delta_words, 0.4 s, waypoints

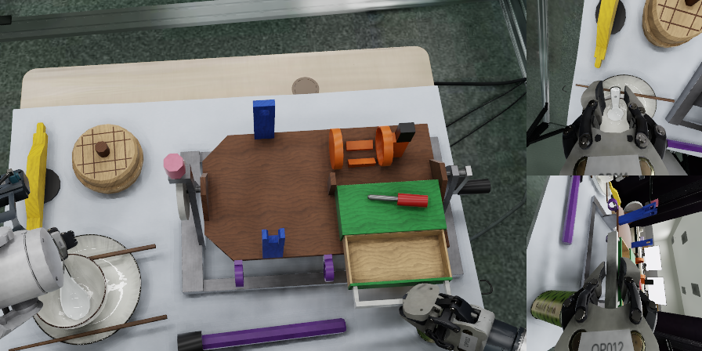R 203 871 154, -87 23 44, -3 -91 42, 22. L -331 925 259, -16 90 40, 93 0 38, 33. Camera 1014, 0 93 37, 100 0 0

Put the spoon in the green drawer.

R near 1 cw 1 close 22 L right 1 down 1 tipaway 0 close 3
